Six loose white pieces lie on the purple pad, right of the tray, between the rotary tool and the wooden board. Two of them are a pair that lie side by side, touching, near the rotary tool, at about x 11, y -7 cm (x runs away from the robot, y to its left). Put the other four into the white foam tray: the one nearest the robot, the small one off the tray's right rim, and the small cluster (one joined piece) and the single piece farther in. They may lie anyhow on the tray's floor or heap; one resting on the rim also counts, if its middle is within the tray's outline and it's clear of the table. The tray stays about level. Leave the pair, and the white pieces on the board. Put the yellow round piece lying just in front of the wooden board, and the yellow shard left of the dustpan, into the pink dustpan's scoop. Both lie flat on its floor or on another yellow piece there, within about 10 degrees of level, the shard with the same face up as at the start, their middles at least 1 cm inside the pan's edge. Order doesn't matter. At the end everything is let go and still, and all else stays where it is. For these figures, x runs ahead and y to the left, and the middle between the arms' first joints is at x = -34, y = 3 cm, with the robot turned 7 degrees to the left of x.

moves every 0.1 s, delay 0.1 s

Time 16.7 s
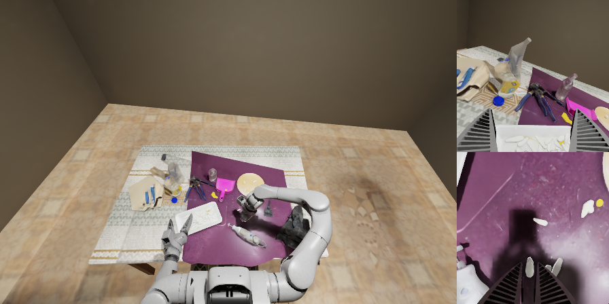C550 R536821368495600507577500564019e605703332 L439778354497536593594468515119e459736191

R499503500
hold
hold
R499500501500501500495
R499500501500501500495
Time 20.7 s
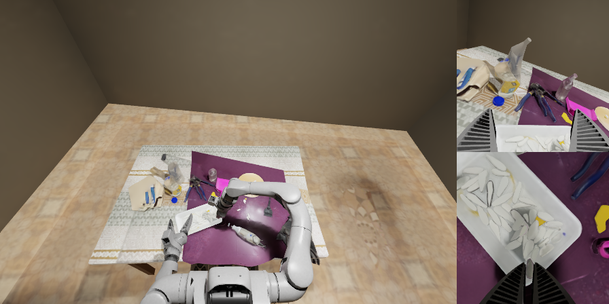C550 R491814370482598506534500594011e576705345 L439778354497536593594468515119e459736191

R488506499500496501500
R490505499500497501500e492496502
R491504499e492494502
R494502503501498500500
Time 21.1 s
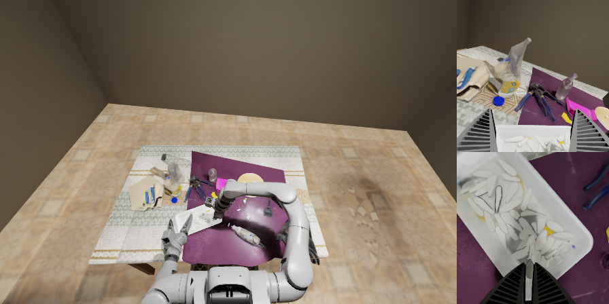C550 R486816369480598505528501596011e573705345 L439778354497536593594468515119e459736191

R495503502
R496504501500498500500
R496504500
R497504499500498500500
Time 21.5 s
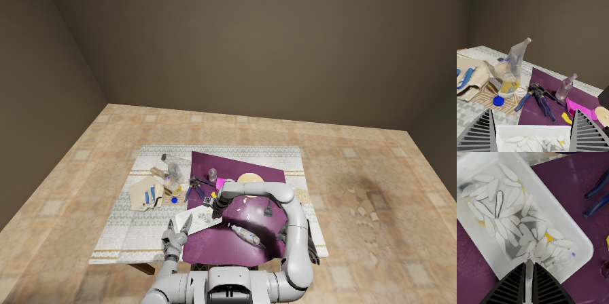C550 R484816370480598505526500597011e570704345 L439778354497536593594468515119e459736191

R498504499
R500504499500499500514
R501503499500500500513
R501503499500500500508
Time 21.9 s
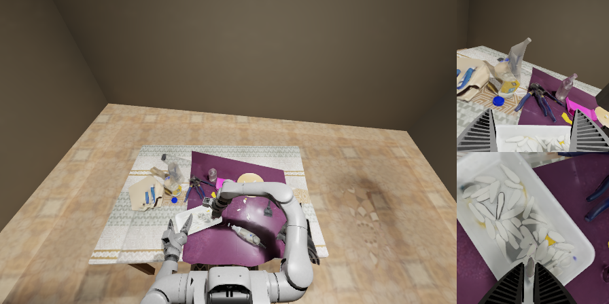C550 R483816370480598506524500597019e569704345 L439778354497536593594468515119e459736191

R501503499
R501503499
R501502500
hold
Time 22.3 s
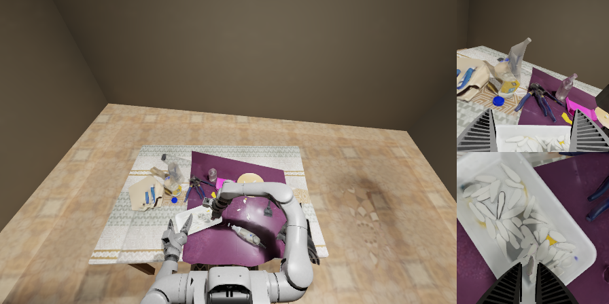C550 R483817370480598505524500597023e570704345 L439778354497536593594468515119e459736191

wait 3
R512495504500496498500
R524490507500492497500
R532489511500489496500
R535492513500487495500
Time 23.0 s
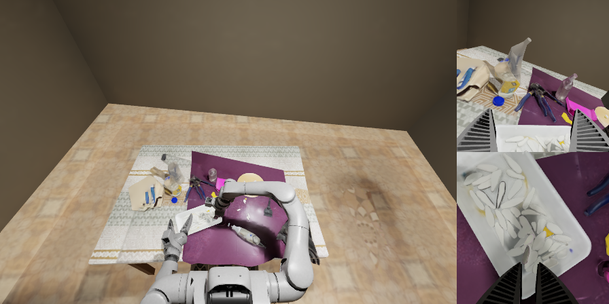C550 R489816371482598503516500599023e572701345 L439778354497536593594468515119e459736191

R524494510501490497500
R523495510501490498500
R530497511500488496500
R523495510501491497500
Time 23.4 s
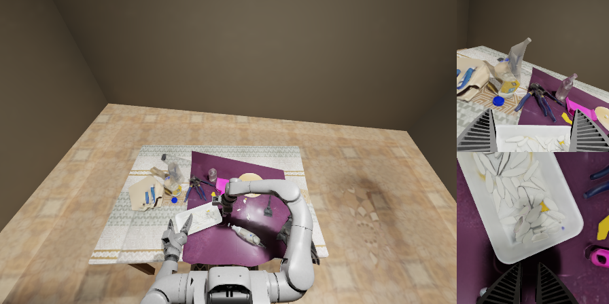C550 R502815375488599501499499600023e577695345 L439778354497536593594468515119e459736191

R521495511501490497500
R529498511500487496500
R523497511501490497500e511495497
R519500510501491498500e510500497
